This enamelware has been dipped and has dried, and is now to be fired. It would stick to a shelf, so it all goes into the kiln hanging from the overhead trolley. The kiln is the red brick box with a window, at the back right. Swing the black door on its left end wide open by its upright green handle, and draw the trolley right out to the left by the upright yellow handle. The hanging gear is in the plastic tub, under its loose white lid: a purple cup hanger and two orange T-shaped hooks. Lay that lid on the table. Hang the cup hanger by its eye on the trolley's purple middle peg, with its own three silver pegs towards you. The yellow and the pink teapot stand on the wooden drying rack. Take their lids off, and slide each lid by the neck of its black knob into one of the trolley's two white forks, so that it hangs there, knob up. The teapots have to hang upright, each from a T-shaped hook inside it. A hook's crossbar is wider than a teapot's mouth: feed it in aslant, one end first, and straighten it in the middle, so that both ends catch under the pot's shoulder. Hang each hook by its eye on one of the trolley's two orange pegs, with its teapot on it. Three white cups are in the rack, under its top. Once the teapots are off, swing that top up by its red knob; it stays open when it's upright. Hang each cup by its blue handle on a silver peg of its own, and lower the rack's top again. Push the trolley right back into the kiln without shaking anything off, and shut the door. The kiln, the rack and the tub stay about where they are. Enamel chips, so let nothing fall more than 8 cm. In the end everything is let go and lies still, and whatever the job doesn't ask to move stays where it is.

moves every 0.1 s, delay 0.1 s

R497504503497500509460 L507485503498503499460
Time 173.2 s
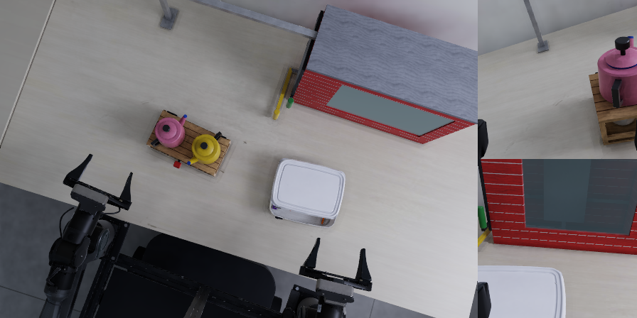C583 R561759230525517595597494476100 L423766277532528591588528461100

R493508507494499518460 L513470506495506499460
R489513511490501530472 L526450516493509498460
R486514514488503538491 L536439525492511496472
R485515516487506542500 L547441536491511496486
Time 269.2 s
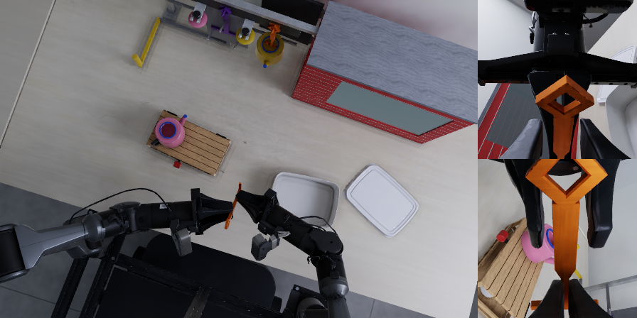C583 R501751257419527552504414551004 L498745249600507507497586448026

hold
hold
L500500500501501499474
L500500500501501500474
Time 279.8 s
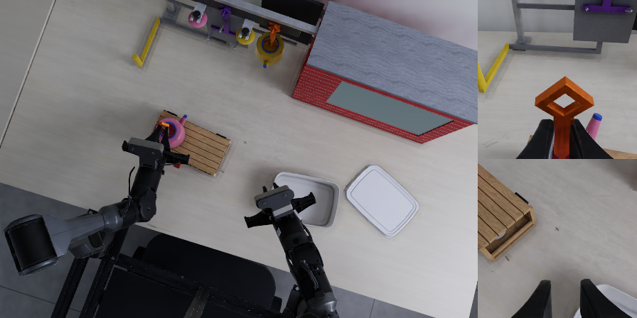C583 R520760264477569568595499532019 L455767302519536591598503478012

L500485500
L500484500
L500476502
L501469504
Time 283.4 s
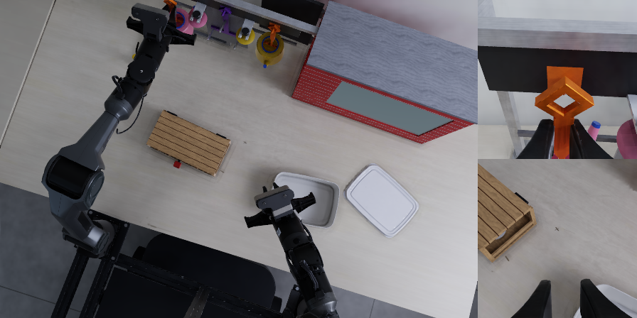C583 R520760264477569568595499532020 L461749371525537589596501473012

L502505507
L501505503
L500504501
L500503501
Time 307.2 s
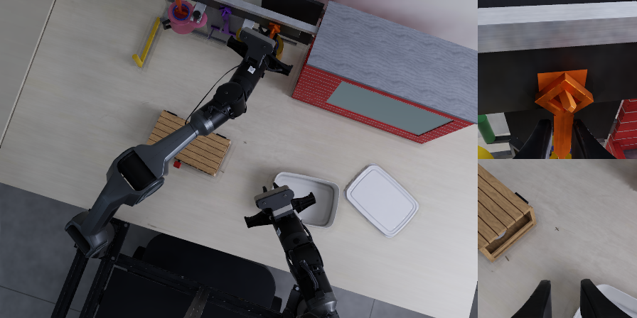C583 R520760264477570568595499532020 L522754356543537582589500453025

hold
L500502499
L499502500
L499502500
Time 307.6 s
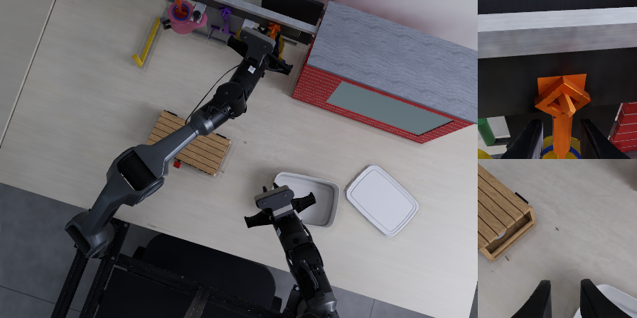C583 R520760264477570568595499532020 L522754356543537582589500454026

L499502501
L499502501
L496498489
L492494477499501501500
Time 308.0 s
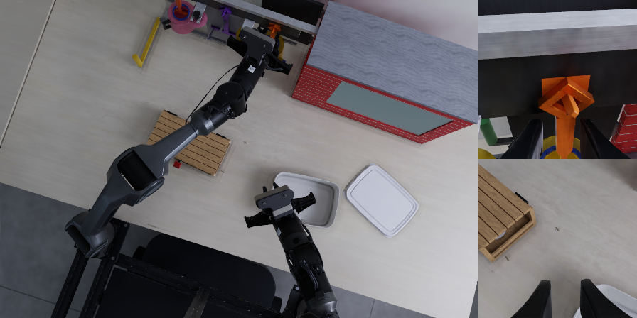C583 R520760264477570568595499532020 L521754356542538583589500455026

L486492467497502500500
L483489462496503499500
L474498456488506495500
L467508451481509492500
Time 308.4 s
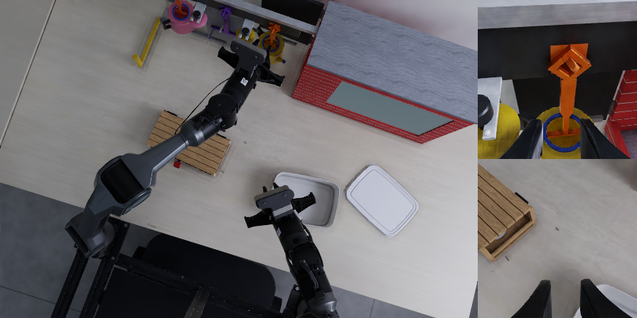C583 R520760264477570568595499532020 L514752345543542580589499454026

L464516447478510487500
L461520447478508483500
L460520447482504481500
L461519446483503481500
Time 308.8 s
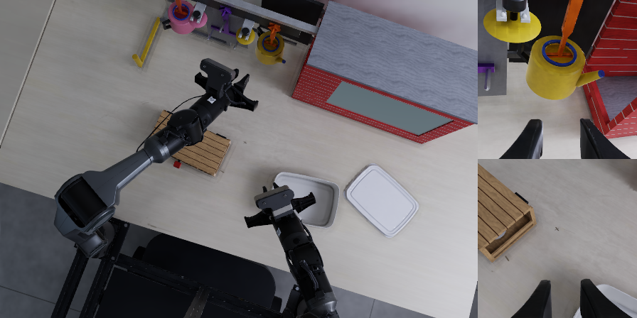C583 R520760264477570568595499532020 L502757329554553566584477450026

L476510463491500485500
L486506470495500487500
L486504476500496490500
L475509465500493489500
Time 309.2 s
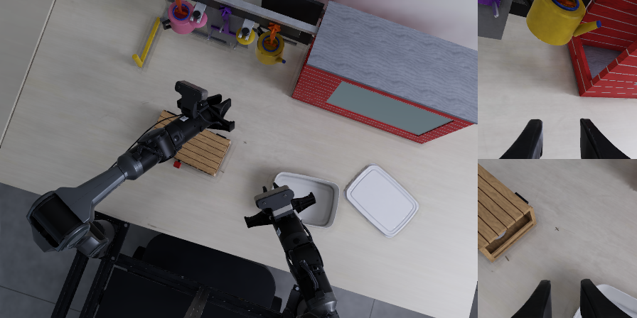C583 R520760264477570568595499532020 L492763316562553558579459454026

L463515456502489491500
L457519452503487493500
L455521454506488500500
L454523456507489505500
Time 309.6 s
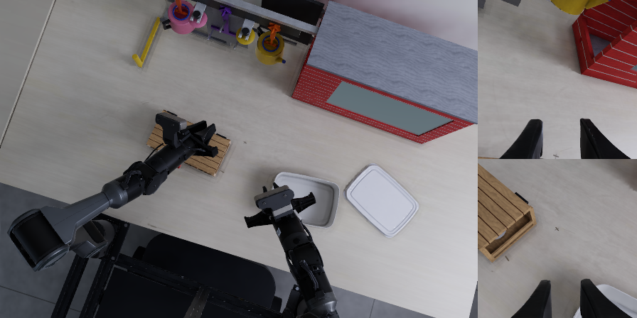C583 R520760264477570568595499532020 L481769300560549563579451463026

L453528457508492513500
L451533458508493520500
L452536460510497527500
L453536463511500533500
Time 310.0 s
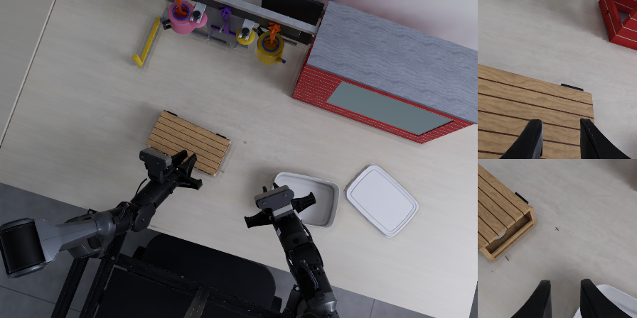C583 R520760264477570568595499532020 L467780281548554570588469464026

L466535485511501529500
L478535506509501524500
L491528518506500514500
L500519521505500506500
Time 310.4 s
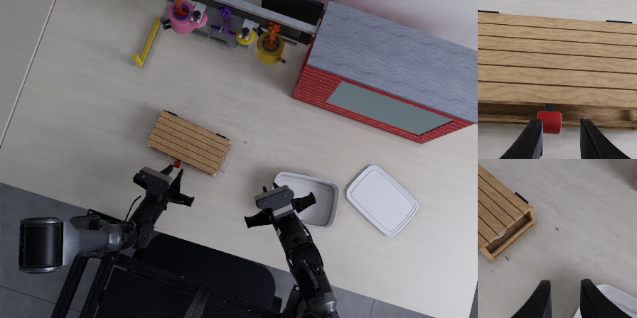C583 R520760264477570568595499532020 L460792278534560573591498460026

L501509516504500502500
L501502510503500500500
L499498505
L498498504
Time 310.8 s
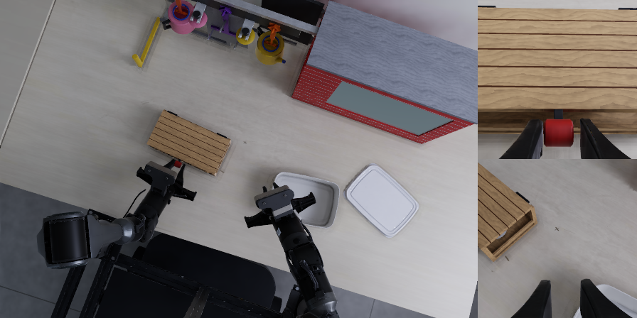C583 R520760264477570568595499532020 L461795281534559573591499459026

L497498504
L497498504
L498498503
L498499502
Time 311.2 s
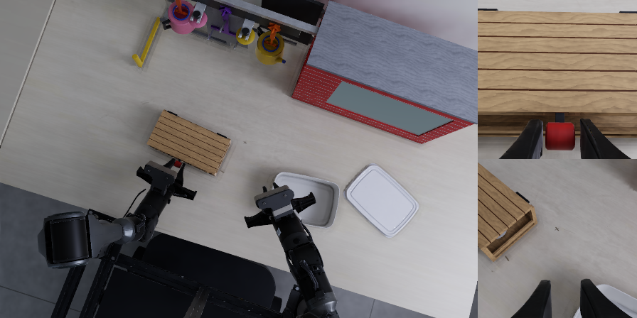C583 R520760264477570568595499532020 L460794282533558574591500459026

L498500501
hold
hold
hold
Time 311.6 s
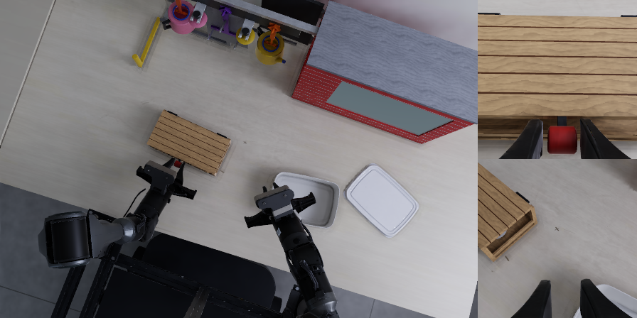C583 R520760264477570568595499532020 L460794282533558575591500460026

L499500500500500501486
L499500500500500501486
L499500500500500501493
L499500500500500500495
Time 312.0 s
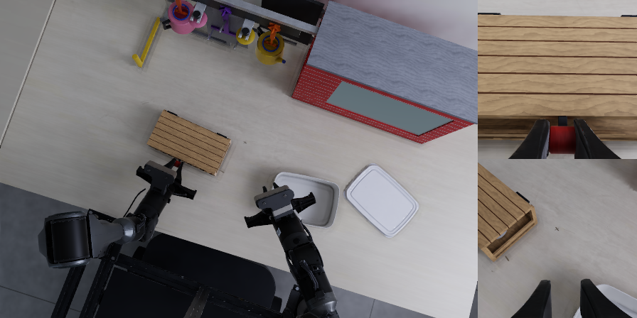C583 R520760264477570568595499532020 L460794282533558575591500460018

L499500500500500500495
L499500500500500500495
L499500500500500500505
hold
L501486500502500500500
L502472500503499499500
L504460506505499499500
L505456512505498498500
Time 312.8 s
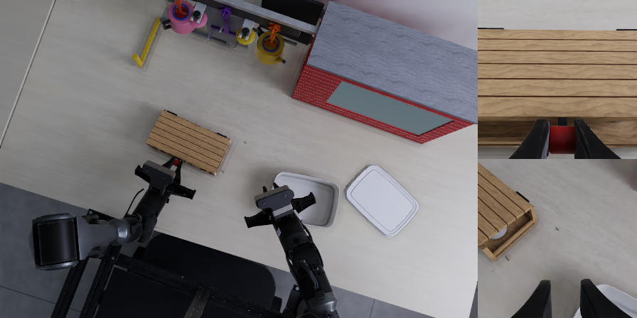C583 R520760264477570568595499532020 L460788283533555576592501460018

L508456518505499498500
L510457523505499498500
L513460529506500498500
L516463533506500498500
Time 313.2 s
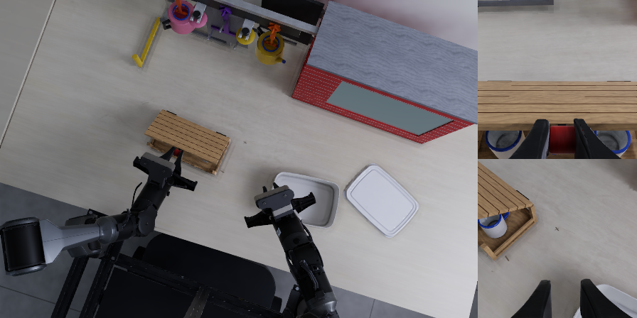C583 R520760264477570568595499532020 L463773290533549580592501461018

L518469537506500497500
L521473540507501497500
L523481542507502497500
L524488544507502497500
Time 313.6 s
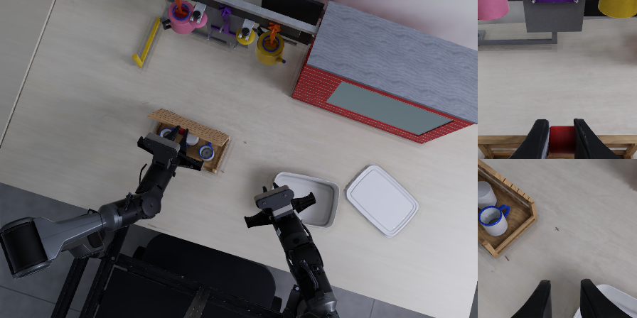C583 R520760264477570568595499532020 L468765303534542584593501463018

L522495539506502498500
L520500533504502498500
L515502519502502499500
L510502508
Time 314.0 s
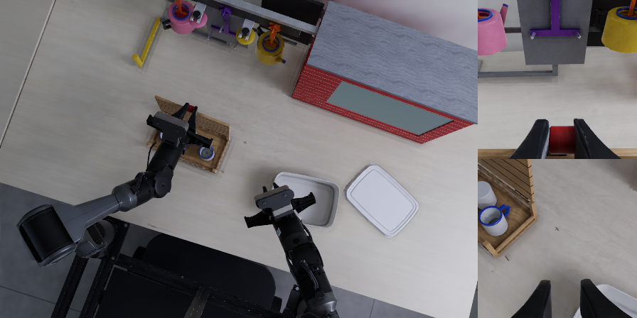C583 R520760264477570568595499532020 L473764315534536587593501463018

L507502501
L506502500
L506502499
L506502499
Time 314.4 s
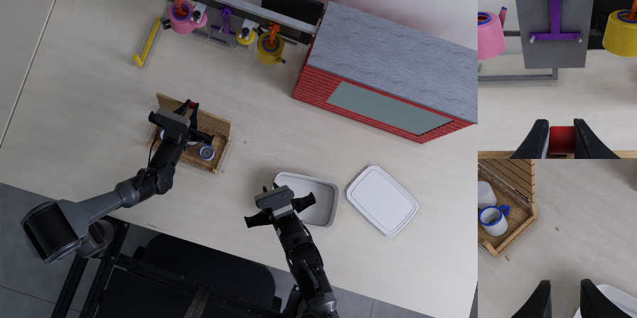C583 R520760264477570568595499532020 L473764315534536587593501463018

L505502499
L504501499
L504501499
L503501498
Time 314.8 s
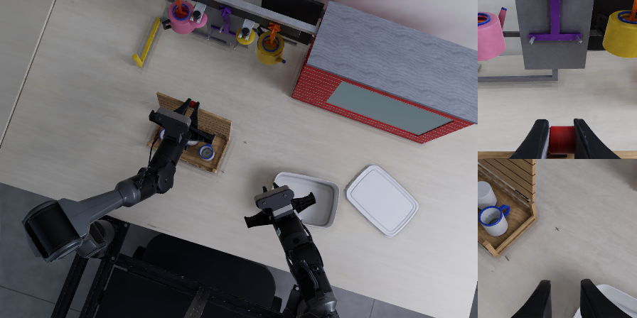C583 R520760264477570568595499532020 L474764316534536587593501463018

L503501498
L502501498
L502501498
L502501498
L502501499
L501501499
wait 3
R500500500500500500531 L501501499500500500540
